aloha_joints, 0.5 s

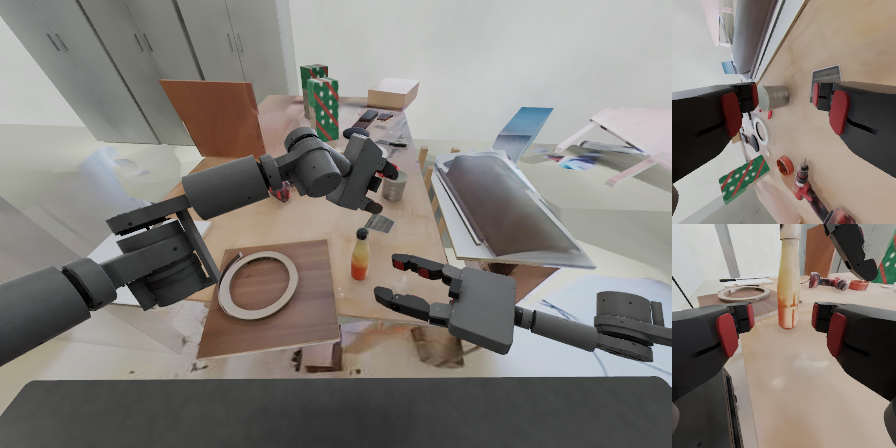R joints 144 -17 -10 111 -145 -22 21, 494 -145 85, 51 82 -26, 85 -53 0, 106. L joints -159 -115 160 -44 -34 51 58, 780 -162 174, 56 -50 -66, -49 45 -75, 106. Torso joints 494. Base. Head 0 46. Camera 138 2 658, 71 0 -71, 0 -100 -1
[-2.778, -2.015, 2.792, -0.766, -0.600, 0.886, 1.015, 1.00, 2.521, -0.295, -0.171, 1.941, -2.536, -0.389, 0.367, 1.00, 0.494, 0.000, 0.000, 0.000, 0.001, 0.797]

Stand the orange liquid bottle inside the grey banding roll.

[-2.668, -1.820, 2.707, -1.145, -0.477, 1.066, 0.972, 0.99, 2.539, -0.416, -0.138, 1.886, -2.484, -0.310, 0.357, 1.00, 0.494, 0.000, 0.000, -0.001, 0.000, 0.796]
